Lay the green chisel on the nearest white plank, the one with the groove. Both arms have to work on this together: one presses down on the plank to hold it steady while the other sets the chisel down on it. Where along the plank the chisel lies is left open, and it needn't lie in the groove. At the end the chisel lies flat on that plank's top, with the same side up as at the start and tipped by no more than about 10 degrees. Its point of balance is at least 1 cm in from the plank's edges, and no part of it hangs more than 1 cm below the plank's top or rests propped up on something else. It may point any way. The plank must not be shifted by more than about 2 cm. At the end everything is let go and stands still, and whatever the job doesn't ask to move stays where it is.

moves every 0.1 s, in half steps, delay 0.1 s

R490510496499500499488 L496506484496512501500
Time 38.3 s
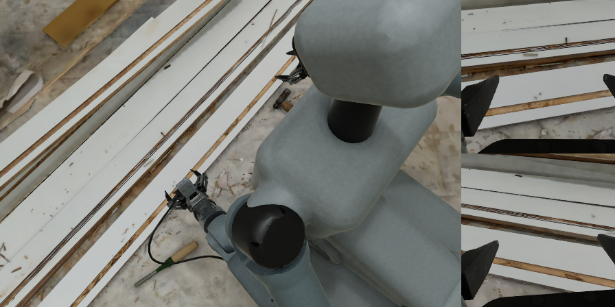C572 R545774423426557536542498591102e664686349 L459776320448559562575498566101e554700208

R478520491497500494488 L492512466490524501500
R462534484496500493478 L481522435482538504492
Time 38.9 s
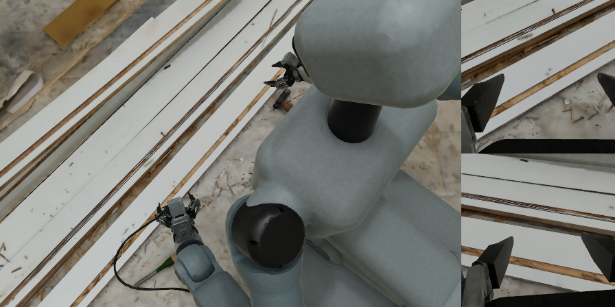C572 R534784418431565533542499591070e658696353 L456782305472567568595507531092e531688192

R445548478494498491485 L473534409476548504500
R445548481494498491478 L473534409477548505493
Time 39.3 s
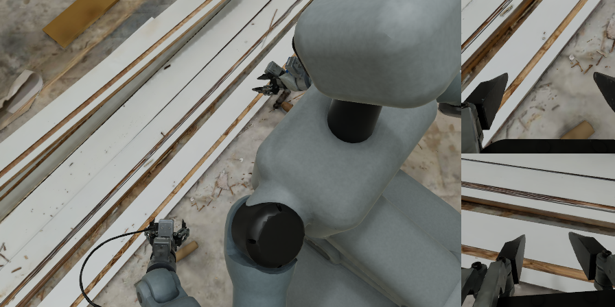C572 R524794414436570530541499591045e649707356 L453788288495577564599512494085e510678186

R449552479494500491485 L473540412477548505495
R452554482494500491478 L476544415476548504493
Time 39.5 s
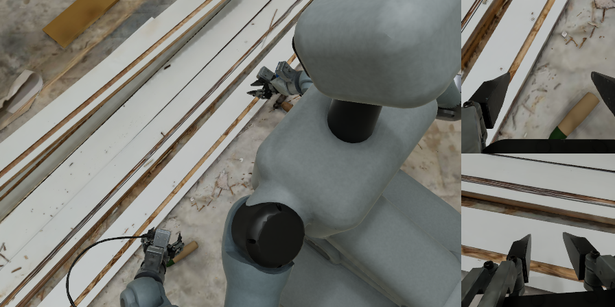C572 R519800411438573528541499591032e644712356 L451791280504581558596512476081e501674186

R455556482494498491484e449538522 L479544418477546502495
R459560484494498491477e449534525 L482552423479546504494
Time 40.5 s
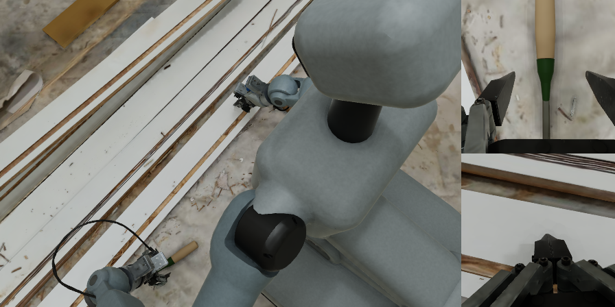C572 R505821406448583522540500592000e625725363 L448812256528594518556499417073e476679197

hold
hold
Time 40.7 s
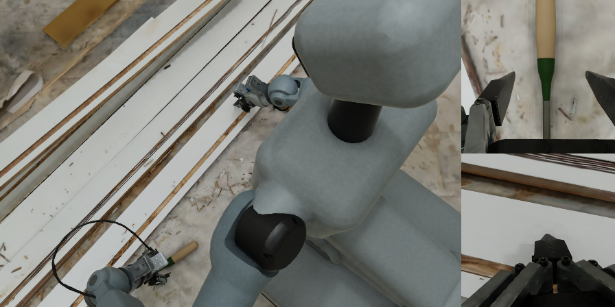C572 R505821406448583522540500592000e625725363 L448812256528594519556500417072e477679197

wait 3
R500512500 L510522507499500499492
R499524501 L518544513499500499492
R500524500 L528568520500498500486
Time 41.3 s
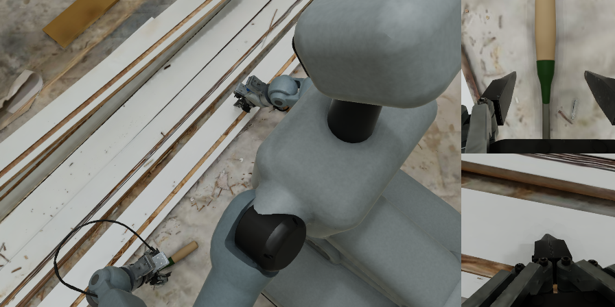C572 R506822406449583522540500592000e625725363 L449815257528594518556499417068e478682198

R499516499 L527582522500498500490
R497512500e498498518 L524572519499498499493
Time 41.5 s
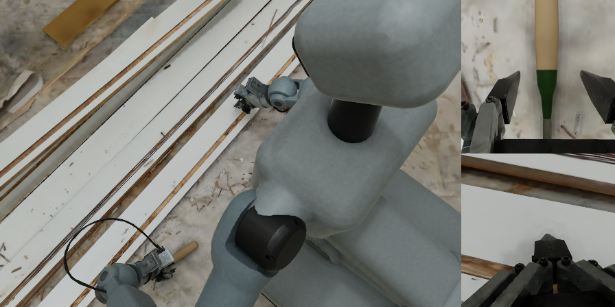C572 R506824406449583522540500592000e624725364 L452822259528594518556499417060e480689200

R497508500e498496521 L514554512
R501508501 L504534507
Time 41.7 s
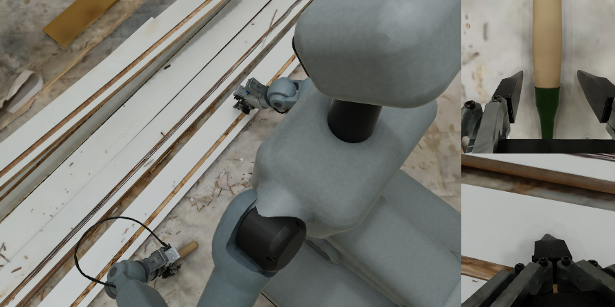C572 R505825406448583522540501592000e623725365 L455829261529594518557499418056e482695202

R503510500 L504524504
R504512499 L500512503500500500460
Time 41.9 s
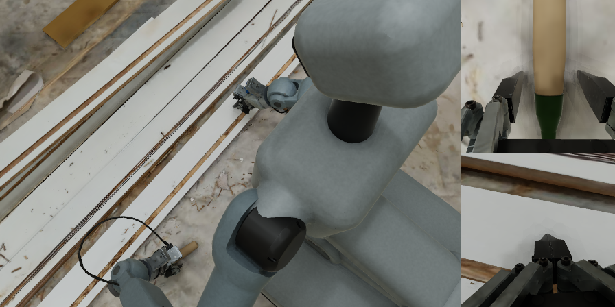C572 R505825406448582522540500592000e623725366 L455832261529594518557498418056e483697204

R506514497 L499504501500500500460
R507514496e501496516 L499500499500502500460
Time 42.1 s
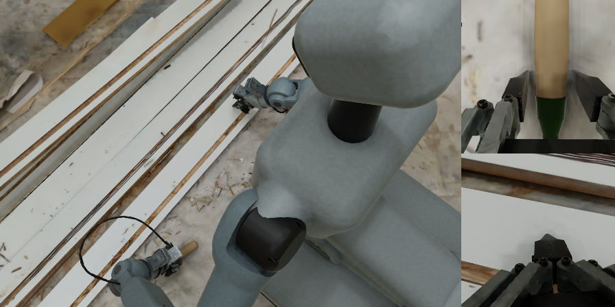C572 R504825407447582523540500592000e623725367 L455833262529594518557499418035e483698205

R510516496e501494518 L501500499500502500474
R511514495 L500500500500500500474
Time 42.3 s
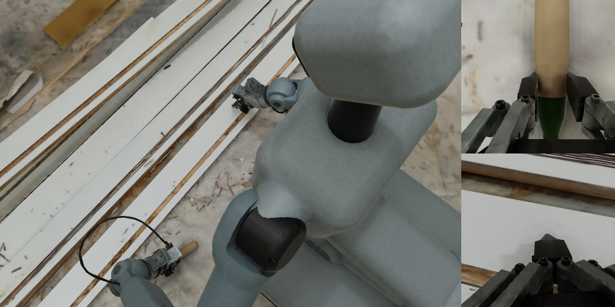C572 R504825407447582523540501592000e623725368 L455833262529594518557499418026e483698205

R511514495 L500500500500500500474
R513514493
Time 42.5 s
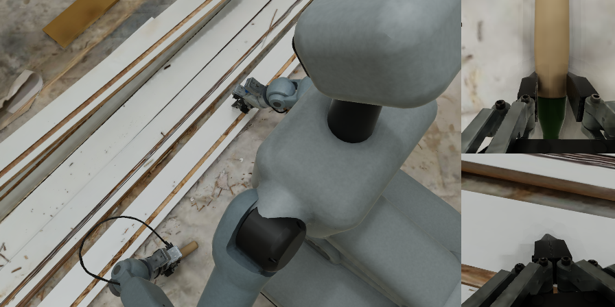C572 R503825407447582523540500592000e623724369 L455833262529594518557499418026e483698204

R513514493
R513514493
R513514493
R513514493
R513514493
R513514493 L500478500
R513514493 L500458500
R513514493 L482424504500500503490
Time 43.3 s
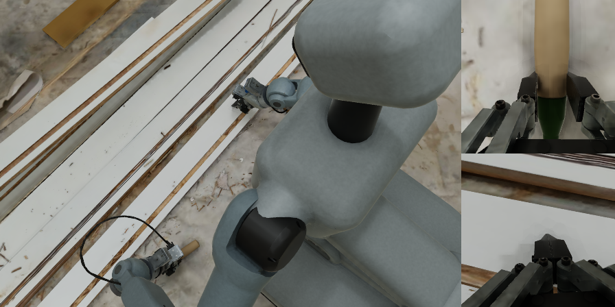C572 R503825407447582523540500592000e623724369 L457831262530594519557498418026e483696203

R513514493 L467404515500496503490
R513514493 L436420546500494503490
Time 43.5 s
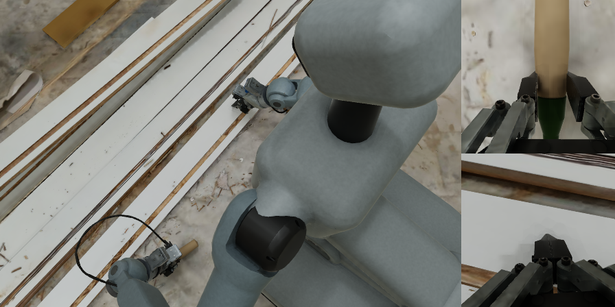C572 R503825407447582523540500592000e623724369 L456826262529594519558498419026e482693201

R513514493 L410444568500494503490
R513514493 L390468584503492503490
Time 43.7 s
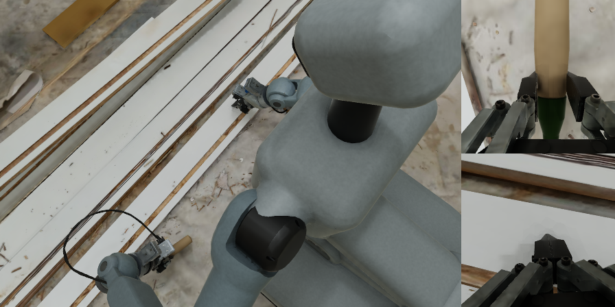C572 R503825407447582523540500592000e623724369 L449816267529594518560497420026e478690202

R513514493 L390490590503490503490
R513514493 L390500587503490503490
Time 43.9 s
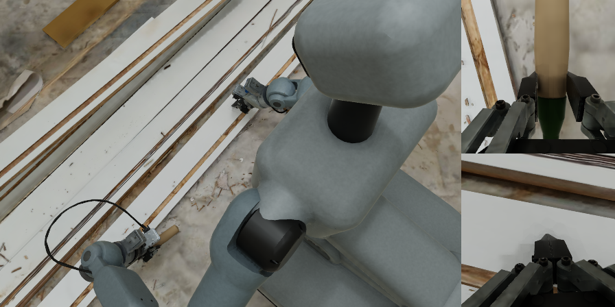C572 R503825407447582523540500592000e623724369 L441814273528594519561498421026e476694205

R513514493 L388498586501488501490
R513514493 L400510575501488501490
